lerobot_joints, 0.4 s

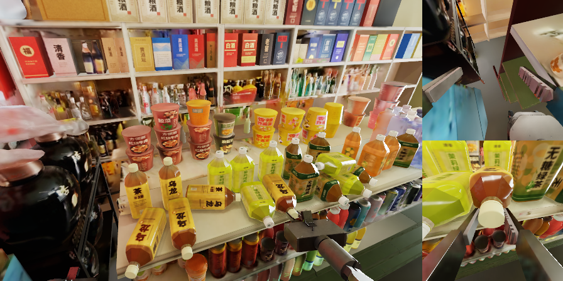R joints 114 -77 37 94 -33 -55 -115, 559 -305 55, 94 8 -32, 9 -100 0, 30. L joints -80 -90 106 -97 22 43 -25, 505 436 -160, 73 2 -68, 1 -100 -2, 78. Torso joints 254. Base. Camera 68 0 604, 89 -4 -46, -4 -100 0
{"right_j1.pos": 114.2, "right_j2.pos": -77.3, "right_j3.pos": 37.1, "right_j4.pos": 93.9, "right_j5.pos": -33.1, "right_j6.pos": -54.7, "right_j7.pos": -115.3, "right_grip.pos": 38, "left_j1.pos": -79.8, "left_j2.pos": -90.1, "left_j3.pos": 106.4, "left_j4.pos": -97.2, "left_j5.pos": 22.2, "left_j6.pos": 43.3, "left_j7.pos": -25.0, "left_grip.pos": 100, "t1.pos": 254.0, "forward.pos": 0.0, "left.pos": 0.0, "turn_left.pos": 0.0}

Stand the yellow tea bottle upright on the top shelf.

{"right_j1.pos": 122.1, "right_j2.pos": -78.0, "right_j3.pos": 37.6, "right_j4.pos": 101.0, "right_j5.pos": -22.9, "right_j6.pos": -65.1, "right_j7.pos": -123.5, "right_grip.pos": 0, "left_j1.pos": -79.8, "left_j2.pos": -90.1, "left_j3.pos": 106.4, "left_j4.pos": -97.2, "left_j5.pos": 22.2, "left_j6.pos": 43.3, "left_j7.pos": -25.0, "left_grip.pos": 100, "t1.pos": 254.0, "forward.pos": 0.0, "left.pos": 0.0, "turn_left.pos": 0.0}
